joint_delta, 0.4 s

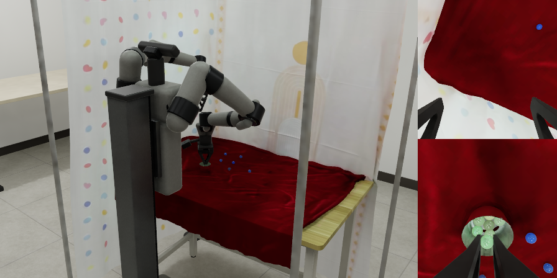R joints -51 19 -85 -106 -33 38 -72, 335 66 43, 1 0 -100, 72 70 1, 12. L joints -87 31 -85 -58 32 49 -63, 532 258 228, 1 1 -100, -82 -57 -1, 89. Camera -1074 -1114 825, 73 60 -34, 64 -77 0

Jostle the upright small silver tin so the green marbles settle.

R497505504493505501495508
